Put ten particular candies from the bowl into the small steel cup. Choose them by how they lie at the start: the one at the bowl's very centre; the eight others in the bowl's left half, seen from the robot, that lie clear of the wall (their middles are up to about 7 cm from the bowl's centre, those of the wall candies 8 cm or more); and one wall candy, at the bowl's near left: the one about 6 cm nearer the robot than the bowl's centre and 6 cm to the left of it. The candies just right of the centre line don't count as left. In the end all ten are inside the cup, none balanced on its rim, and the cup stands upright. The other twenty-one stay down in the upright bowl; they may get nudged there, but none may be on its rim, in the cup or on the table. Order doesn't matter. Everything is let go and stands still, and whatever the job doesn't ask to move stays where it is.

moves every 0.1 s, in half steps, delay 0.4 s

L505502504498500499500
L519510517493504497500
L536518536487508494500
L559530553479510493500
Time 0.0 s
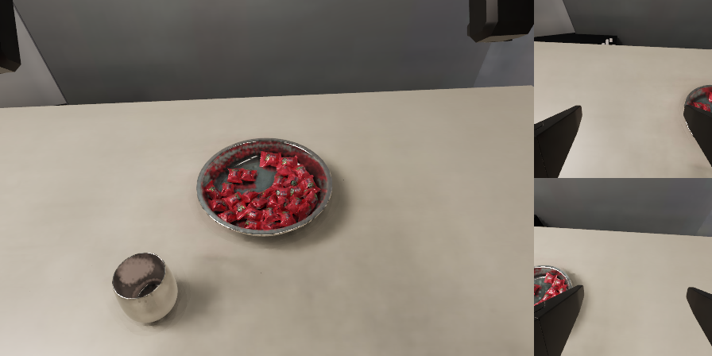C544 R564541350491563577599501511086 L423540334492565575599500511087

L579540562475512493500
L597554566470512493500
L612566564469512495500
L626578555466514498500
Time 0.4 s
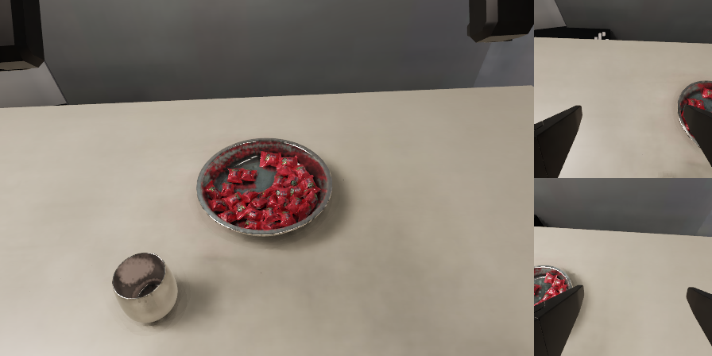C544 R564541350491563577599501511086 L428543339497570571600498507086

L633586545466514502500
L635592531467514505500
L629592515471512506500
L617588503474510508500
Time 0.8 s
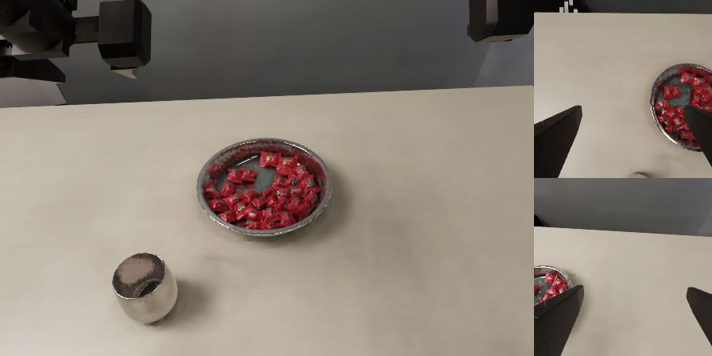C544 R564541350491563577599501511086 L449555351505584555600494499086

L596576496481508509500
L572560491486506507500
L543536493492504503500
L516512499
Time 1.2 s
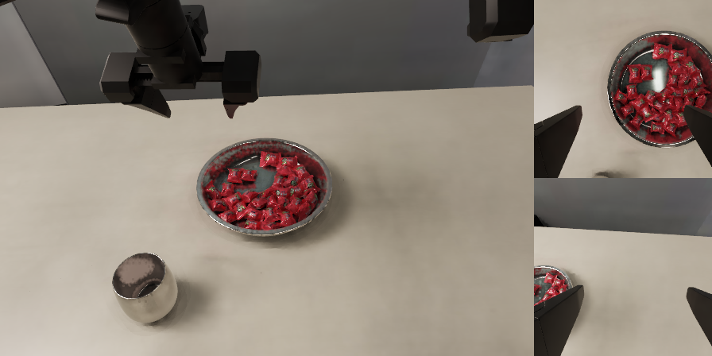C544 R564541350491563577599501511086 L475574356506594534599497490086

hold
hold
hold
hold
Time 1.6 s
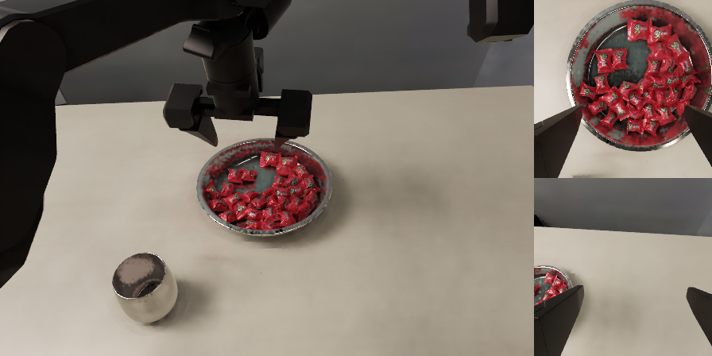C544 R564541350491563577599501511086 L488585355503597525599500486086

L500500500500502500500
L499502502499506502500
L498506505497514501500
L496512509498522499500
L497516512496528498500
L496518514496532498500
L495518515498538499500
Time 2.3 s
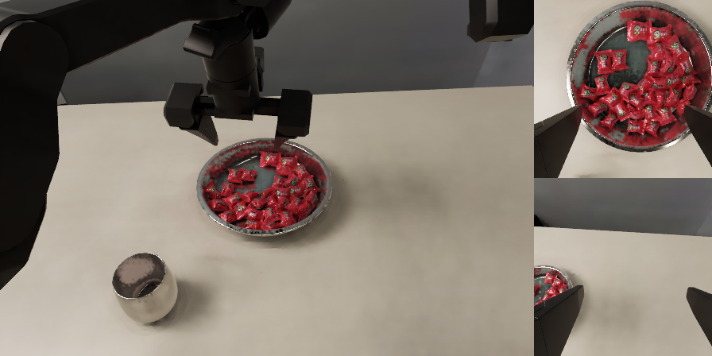C544 R564541350491563577599501511086 L487585355504597525599500484086

L491520516499542497500
L493522516500544496500
L492522518502546495500
L490522517504548495500
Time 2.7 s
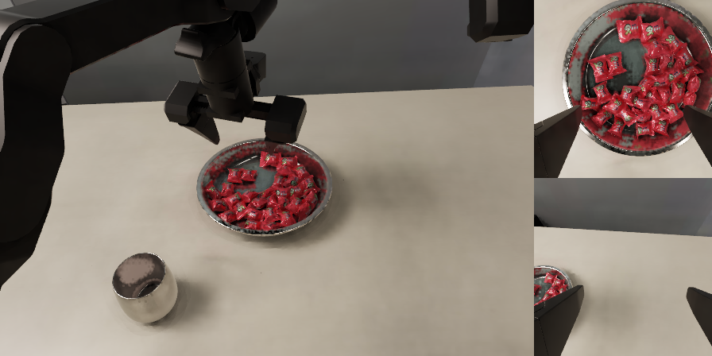C544 R564541350491563577599501511086 L487588358510597521594498465086

L489522519505548494500
L489520519508548493500
L489518519510546493500
L490516517510544492500
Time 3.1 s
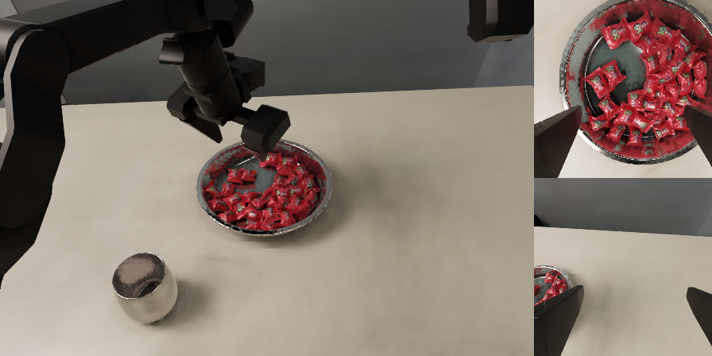C544 R564541350491563577599501511086 L485592361520596517578494438086

L490516517510540492500
L488512517512538492500
L489510515512534492500
L491510511511528494500
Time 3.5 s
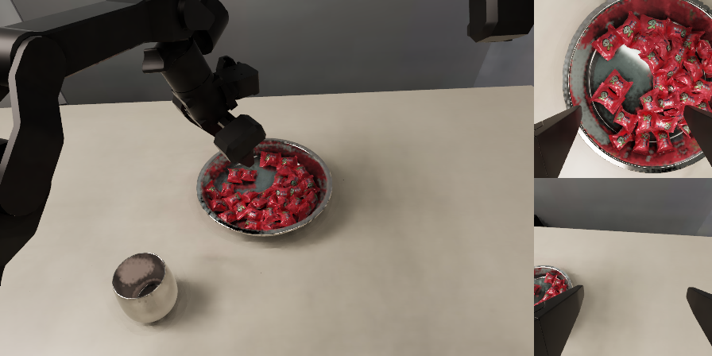C544 R564541350491563577599501511086 L483596365531594513554494416086

L493508510509522495500
L494506508506516496500
L496504505505510498500
hold
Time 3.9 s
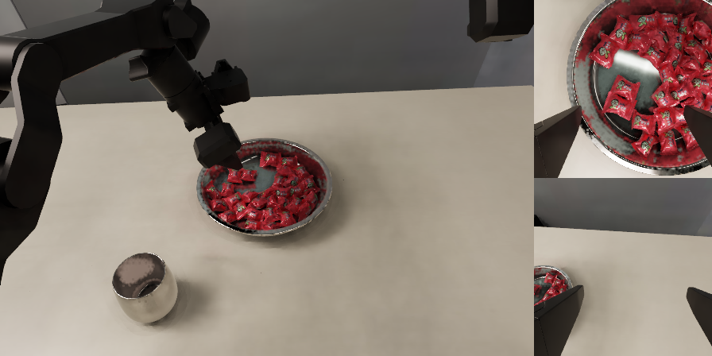C544 R564541350491563577599501511086 L480598368541591511531498405086

hold
hold
hold
hold
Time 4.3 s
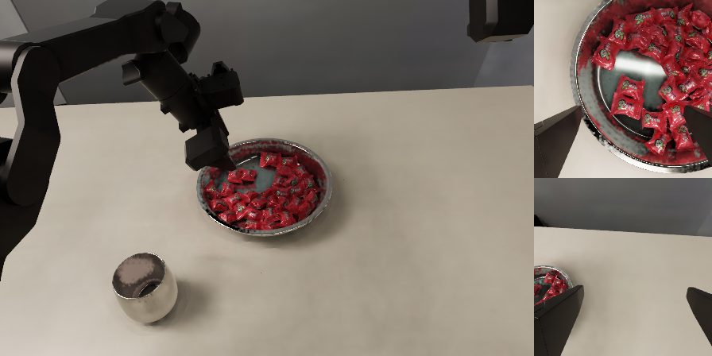C544 R564541350491563577599501511086 L479599369544589511521501402086

L504506502500500500495
L508514501500500500495
L510522502498500499492
L512528503497500501492
L514528504497500501492
L514526504497500501492
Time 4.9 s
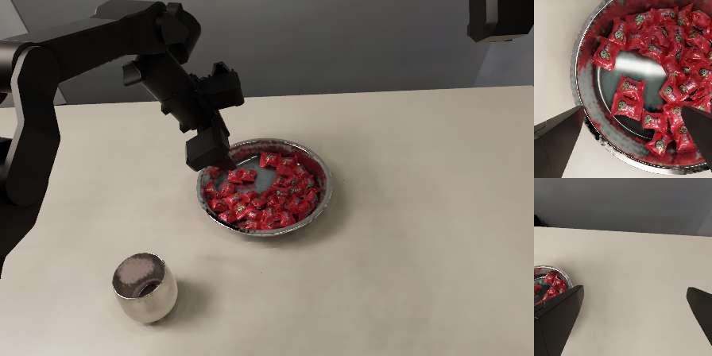C544 R564541350491563577599501511086 L480600369544589511521502402081

L514528502497500501492
L514528504497500501492
L512526503497500501492
L512526503497500501492
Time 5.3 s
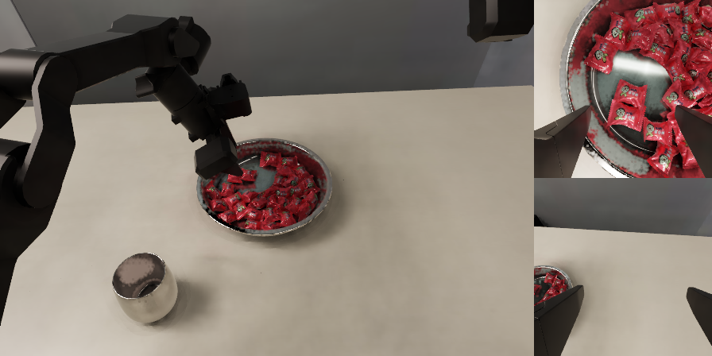C544 R564541350491563577599501511086 L482605369544589510521500402065

L512524503500500500492
L513524506500500500495
L511524505500500500496
L507516503500500500492
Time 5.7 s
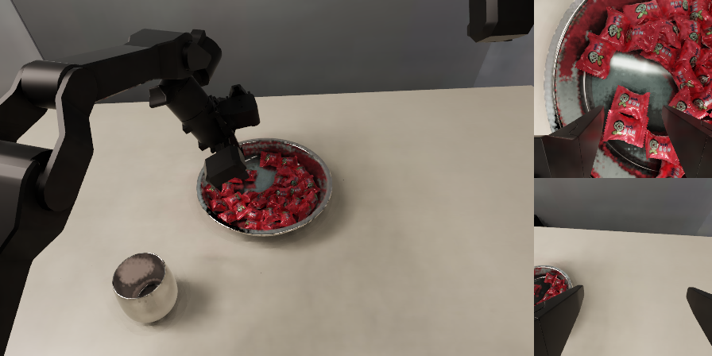C544 R564541350491563577599501511086 L485611370543590508521498402050

L503506499500500500492
L500502500500500500492
L500502500500498500492
L499500502500498500492
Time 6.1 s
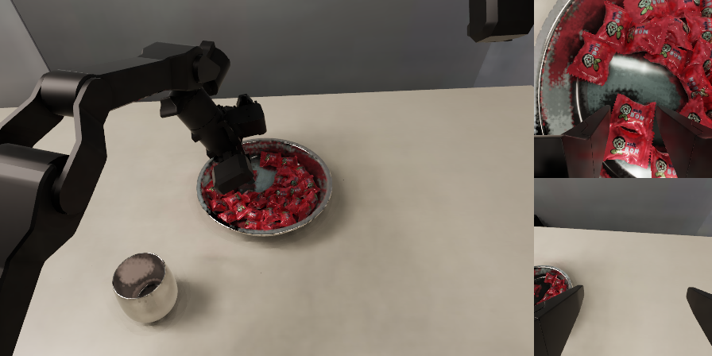C544 R564541350491563577599501511086 L487615370543590508521498402035

L497500501500500500495
L500498500500502500492
L500502500500500500492
L500500500500500500495
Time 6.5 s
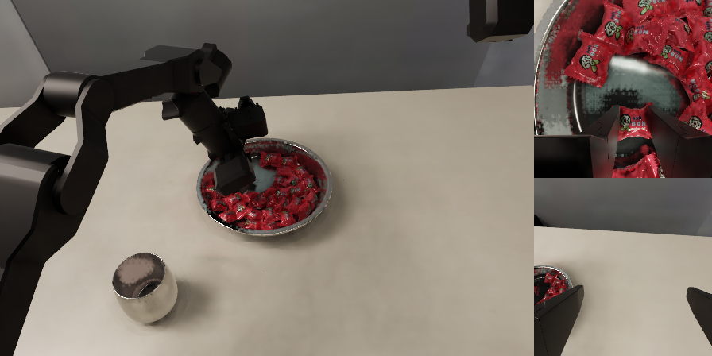C544 R564541350491563577599501511086 L488616370543590508521498402022

L500500500500500500492
L500500500500500500495
L500500500500500500495
L494490499500500500495
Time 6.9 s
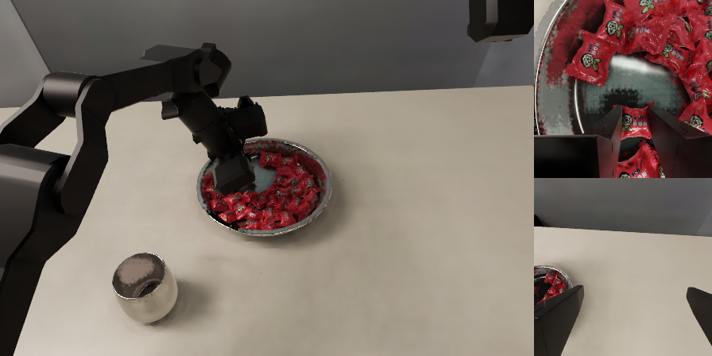C544 R564541350491563577599501511086 L487616370543590508521498402019

L488480497500500500506
L486472496
L489474500
L495476498
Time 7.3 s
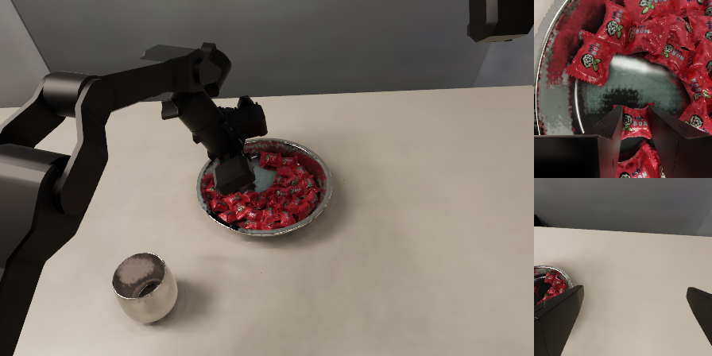C544 R564541350491563577599501511086 L487616370543590508521498402019

L497478497
L495478491
L492480488
L495490491
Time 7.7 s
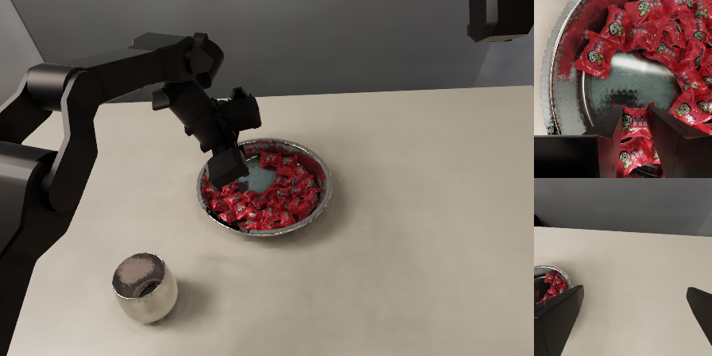C544 R564541350491563577599501511086 L485611370543590508522498402019

L499496497
hold
hold
hold
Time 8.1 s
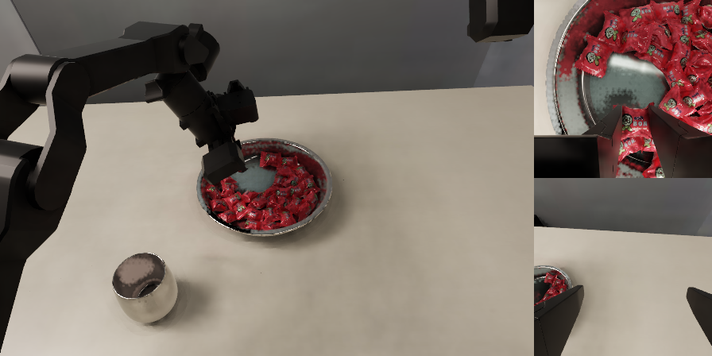C544 R564541350491563577599501511086 L484607368543590508522498402019

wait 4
L498496495499498502500
L491490481496492505500
L483478464492486507500
L473472444488480512500
L463466426486474516500
L456468408485470519500
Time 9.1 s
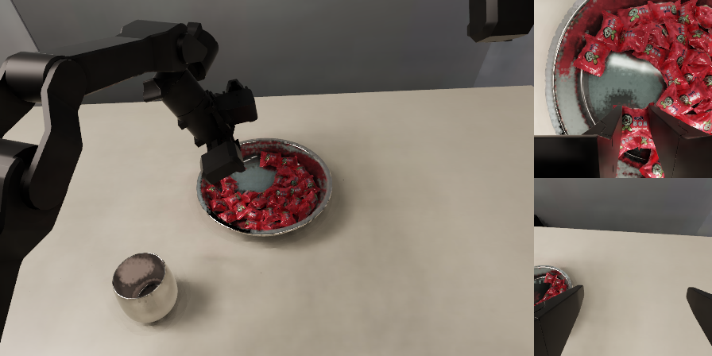C544 R564541350491563577599501511086 L484606367543590508522498403019

L449470395484468521500
L441472388485466524500
L439476382487466525500
L437484383489466524500
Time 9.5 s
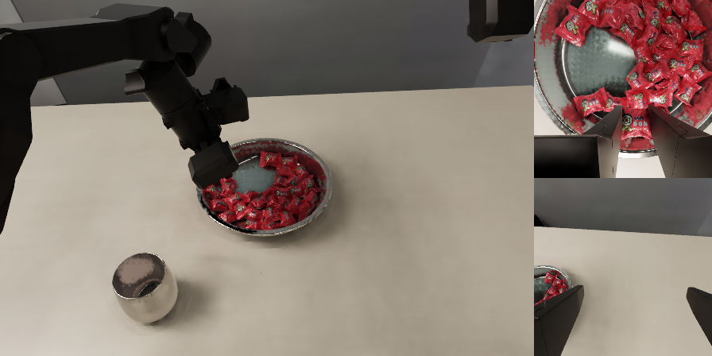C544 R564541350491563577599501511086 L478600355533594506537493407019

L439492387490470522500
L445498398494474519500
L450502416494478517500
L463504437496482514500
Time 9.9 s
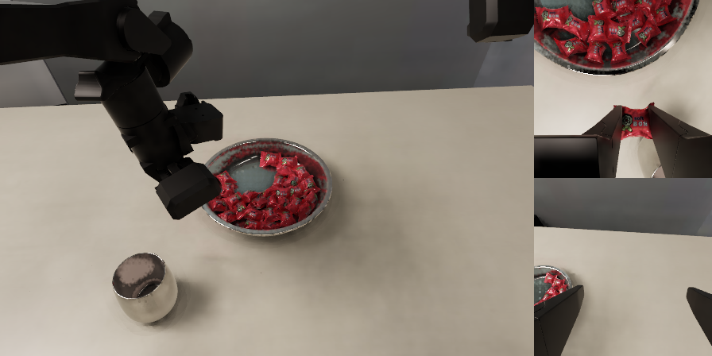C544 R564541350491563577599501511086 L466593332515599502558493419019

L478504461499488508500
L491502485
hold
hold
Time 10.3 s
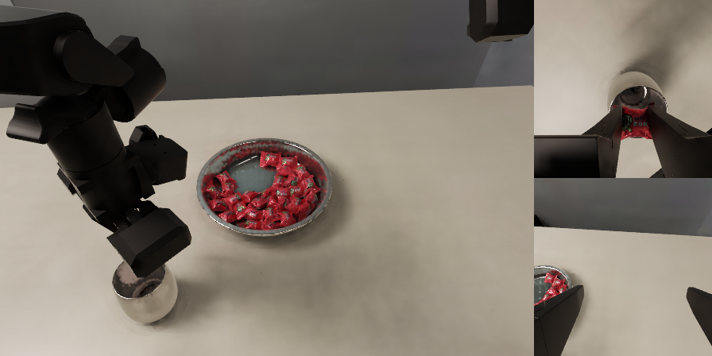C544 R564541350491563577599501511086 L456592313502600499571498430019

hold
hold
L504510502
L509522504
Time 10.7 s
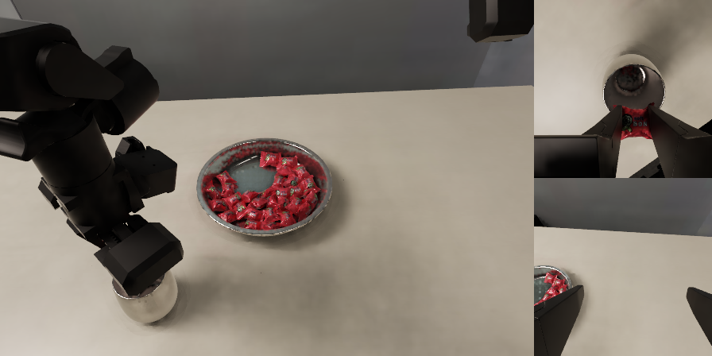C544 R564541350491563577599501511086 L454592310500600499574499433019

L511528505
L507528503
L502530501
L500530500
L500530500
L499530502
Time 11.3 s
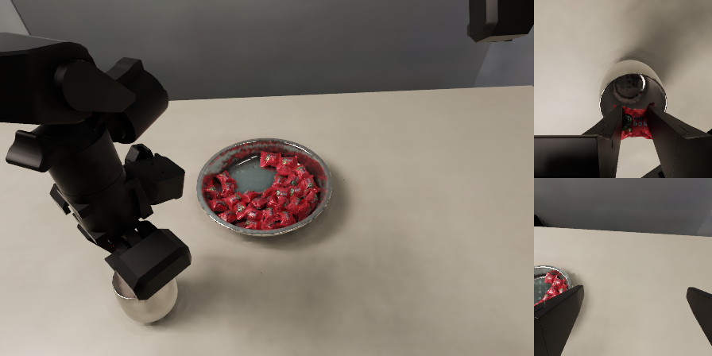C544 R564541350491563577599501511086 L456596311500600499574499432019

L500524500
L500512500500502500514
L500502500500500500508
hold
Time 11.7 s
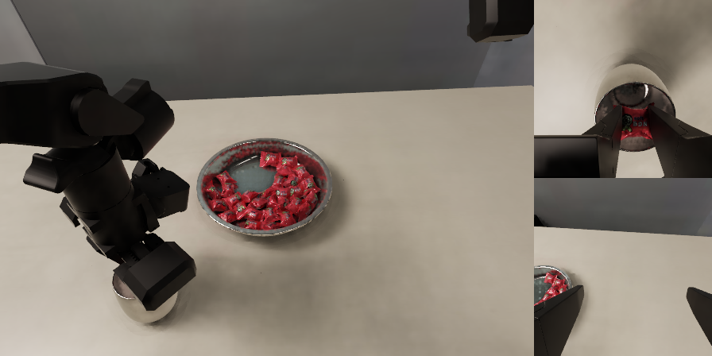C544 R564541350491563577599501511086 L456602311500600499574499432019

hold
hold
hold
hold
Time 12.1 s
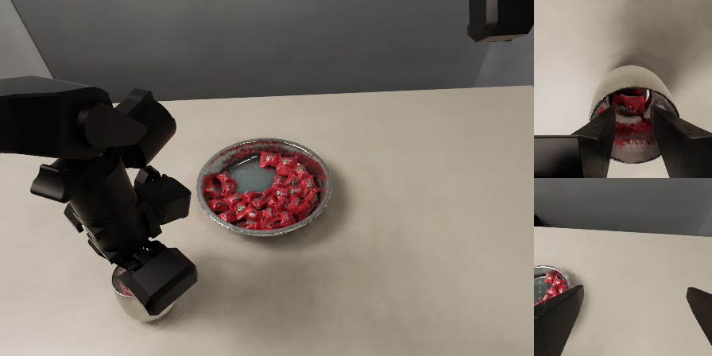C544 R564541350491563577599501511086 L456604311500600499574499432027

L500488500
L500476500
L500470500
L500470500
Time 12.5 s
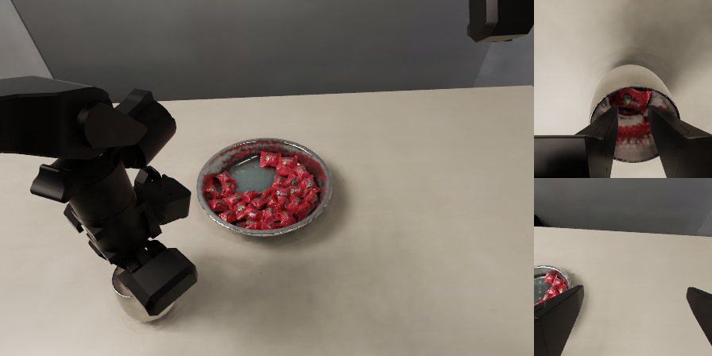C544 R564541350491563577599501511086 L456604311500600499574499432025

L500470500
L500470500
L500476500
L504478506500500500509
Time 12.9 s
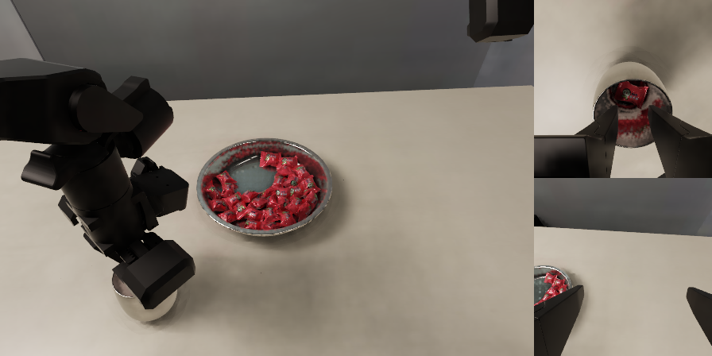C544 R564541350491563577599501511086 L456600311500600499574499432025

L504478511500500500509
L503486508
L501496503
hold
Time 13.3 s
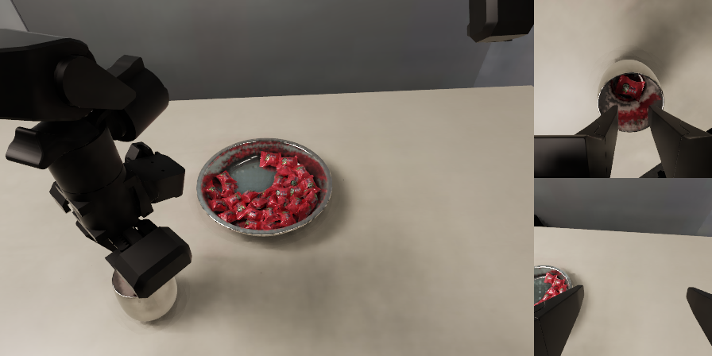C544 R564541350491563577599501511086 L456595311500600499574499432028

hold
L503500508500498500500
L514498533504492500500
L525496566510482498500
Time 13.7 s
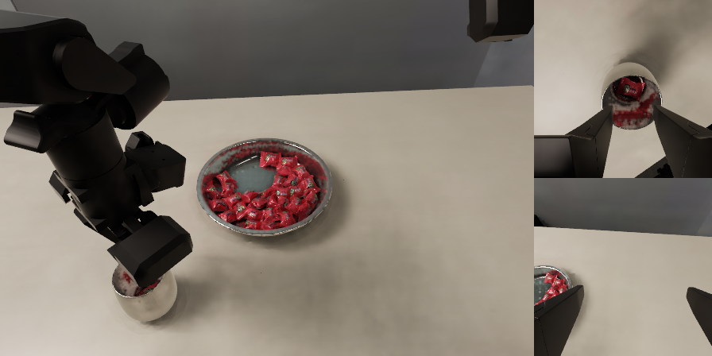C544 R564541350491563577599501511086 L456592312500600499574499432034

L537500594512474497500
L545506615513468495500
L550514626514464493500
L554522632517462492500
L556530629517460492500
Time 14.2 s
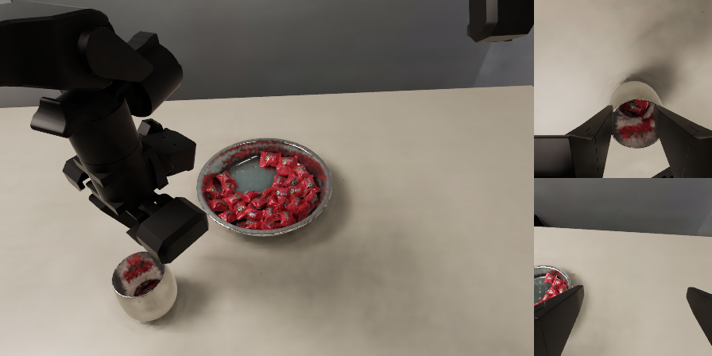C544 R564541350491563577599501511086 L460592321500600502579501439034

L554536619515462491500
L549538604514466489500
L540536586511472490500
L530530564510478493500
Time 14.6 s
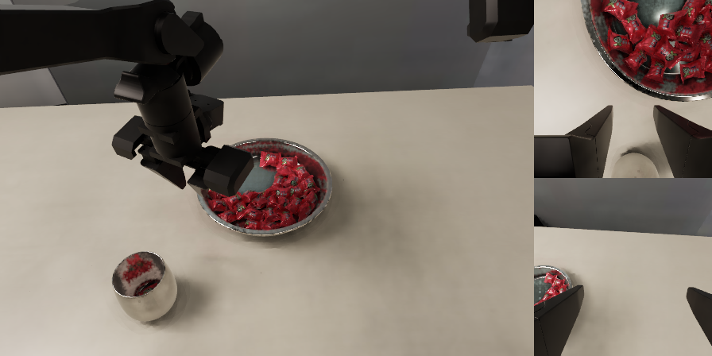C544 R564541350491563577599501511086 L469597346502599512592504461034

L518520537506486496500
L507508514503494497500
L503500503
hold
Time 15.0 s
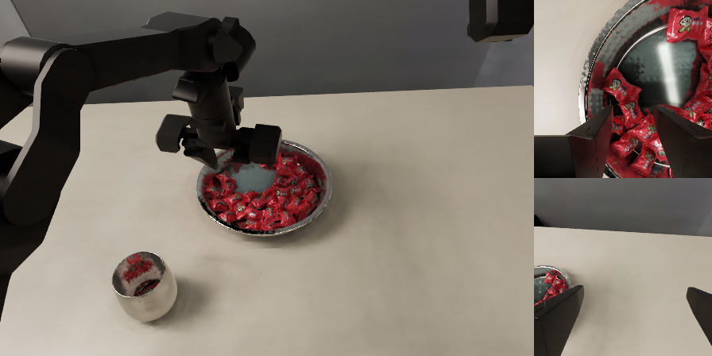C544 R564541350491563577599501511086 L478606365503598521598501483034

hold
hold
hold
hold
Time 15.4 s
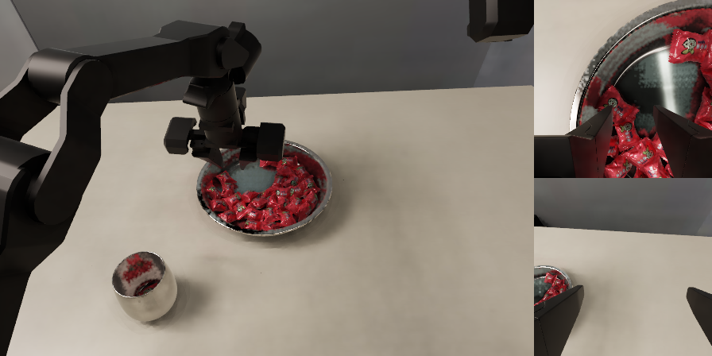C544 R564541350491563577599501511086 L479608368503597524599500487034

L498502499500484500500
L496502498502468501500
L498502499503460499500
L496504498503460499500
L496504498503462499500
L496504498502462501500
L496504498502460501500
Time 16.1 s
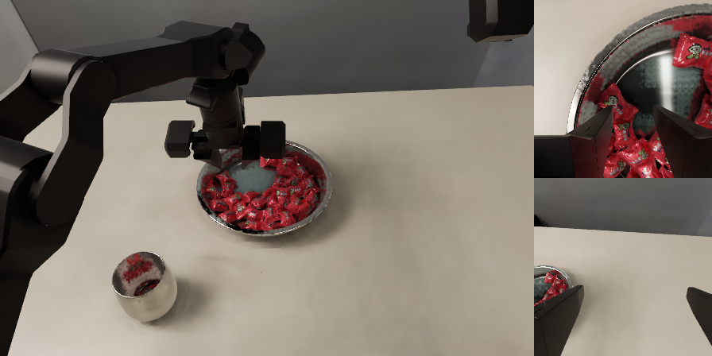C544 R564541350491563577599501511086 L479608368499597525600500501034

L496504498503460499500
L496502498504460500500
L498502499503460499500
L497514503502476501500
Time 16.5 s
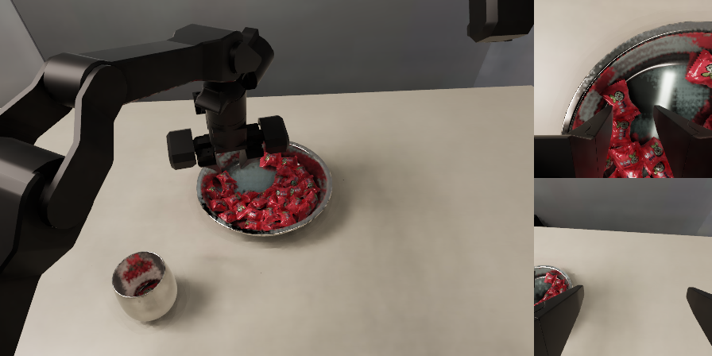C544 R564541350491563577599501511086 L478609368491596525596501528034

L499522508500492500500
L498530510
L498526510
L499524508
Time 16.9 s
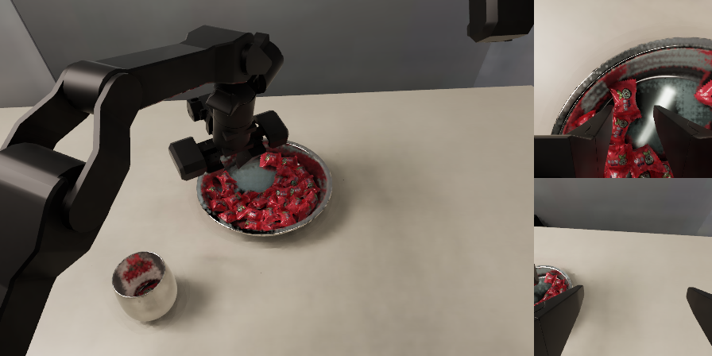C544 R564541350491563577599501511086 L478609367484596524585501552034

L498514504500500500495
L502506501500500500495
L502500501501500498492
L502500501500500500492
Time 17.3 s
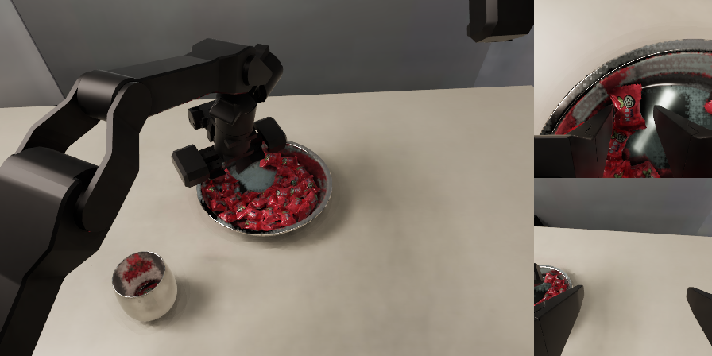C544 R564541350491563577599501511086 L477614369483596524584502554034

L500500500500500500492
L502498501502500501492
L500500500500500500492
L500500500500500500495
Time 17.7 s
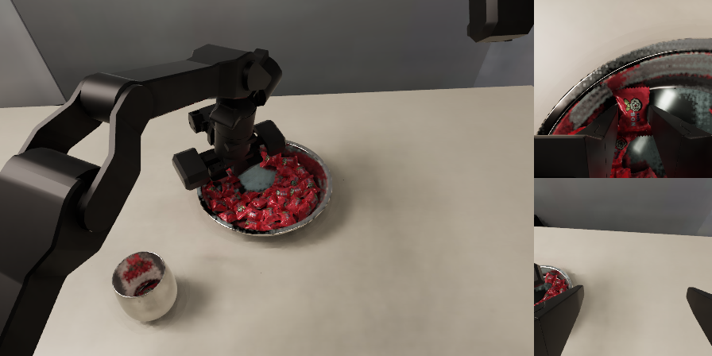C544 R564541350491563577599501511086 L477616369483596524584501554025

L500500500500500500506
L500488496
L501476494
L504470491
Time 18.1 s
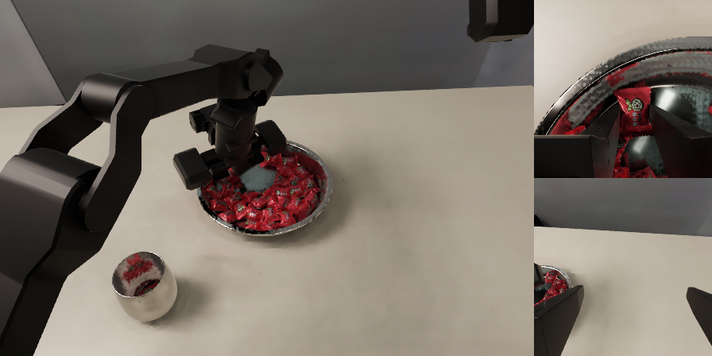C544 R564541350491563577599501511086 L477616369483596524584501554022

L503474493
L501478494
L498478495
L496480489
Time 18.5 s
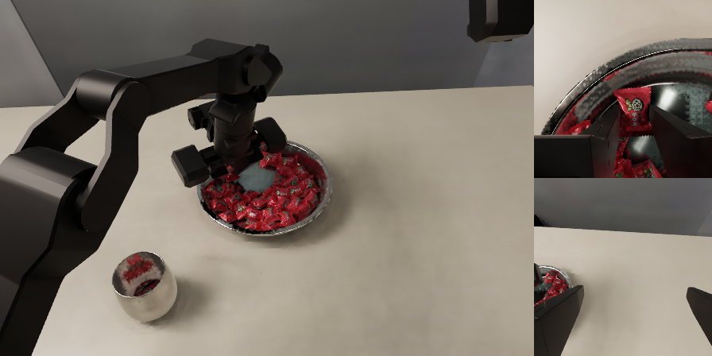C544 R564541350491563577599501511086 L477613368483596524585502553023

L496482485
L496490489
L497498497
hold
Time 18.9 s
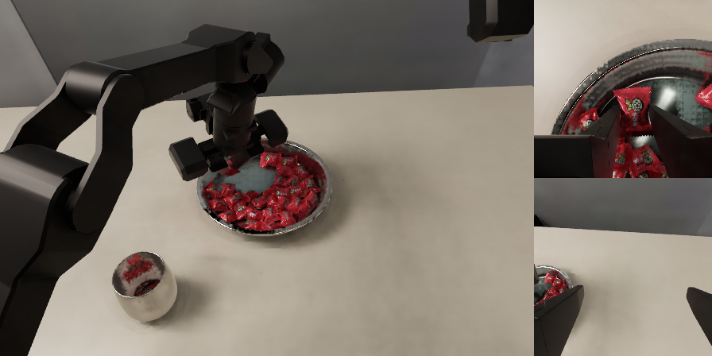C544 R564541350491563577599501511086 L477608367483596524585501553023

hold
L500498496
L492490483498500499500
L483480466495498496500
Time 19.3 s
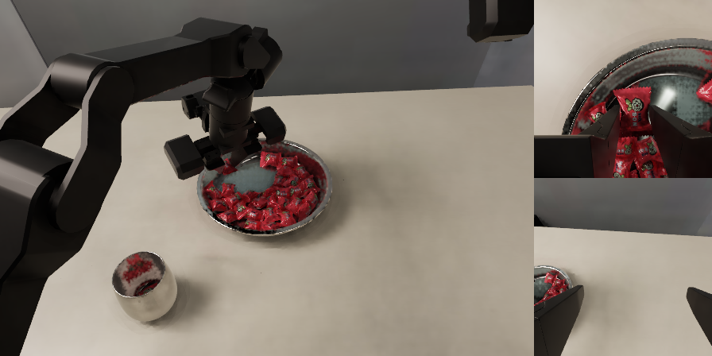C544 R564541350491563577599501511086 L476606365483596524585502553023

L473470448492498494500
L465466431488498492500
L460466418486496492500
L458468404486496492500
L456474394484496491500
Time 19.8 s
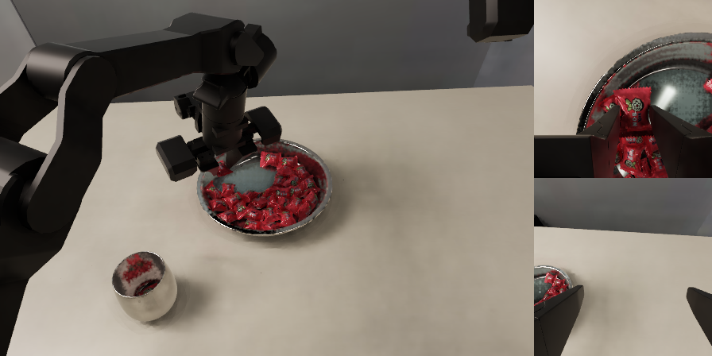C544 R564542350491563577599501511086 L474603361485596522584501554023

L458478389485496489500
L459484387485496489500
L464492391487496490500
L468500402489496491500
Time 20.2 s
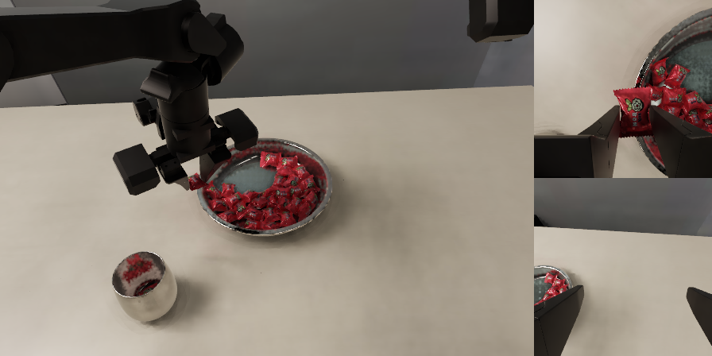C544 R564542350491563577599501511086 L466596344490599513583501556023

L476502417490496493500
L482504437492496494500
L491504463
L496502485
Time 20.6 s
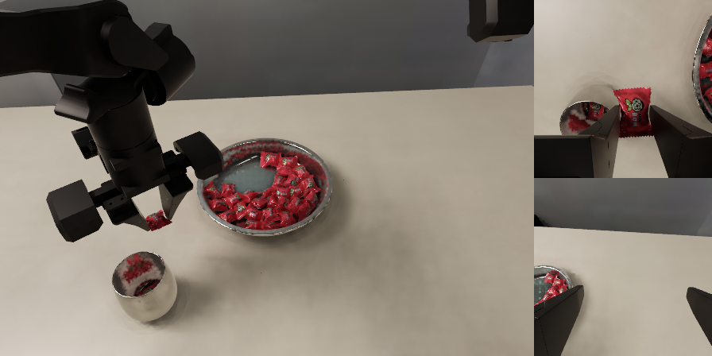C544 R564542350491563577599501511086 L459592322497600503581501559023

hold
hold
hold
hold
